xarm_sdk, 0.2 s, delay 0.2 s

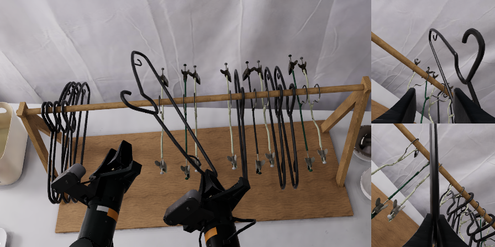R 332 37 394, 94 22 -25, 33 -67 66, 4. L 354 216 443, 99 -1 -12, 8 -72 69, 36. Camera 10 -1 1075, 55 12 -83, 10 -99 -8
right.set_servo_cartesian([331.5, 36.8, 394.5, 110.4, -44.9, 88.6])
right.set_gripper_position(32)
left.set_servo_cartesian([354.1, 215.6, 443.0, 99.7, -45.8, 82.7])
left.set_gripper_position(304)

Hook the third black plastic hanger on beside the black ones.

right.set_servo_cartesian([356.9, 77.1, 401.0, 104.4, -41.7, 91.9])
right.set_gripper_position(0)
